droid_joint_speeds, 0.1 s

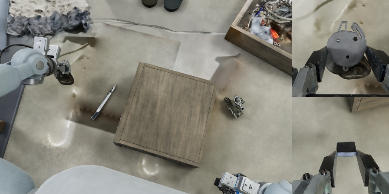R joints -44 13 -51 109 15 -17 -20, 178 -257 100, 4 34 -94, 99 -15 -1, 30. L joints 38 -19 32 -91 -102 27 -29, 422 443 132, 33 6 -94, 18 -98 0, 54. Camera 108 6 1182, 27 8 -96, 29 -96 0

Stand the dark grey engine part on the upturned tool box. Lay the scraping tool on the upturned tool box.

[0.09, -0.09, 0.06, 0.15, 0.01, -0.08, -0.10, 1.00, -0.01, -0.01, 0.01, -0.25, 0.01, 0.00, -0.10, 0.87]
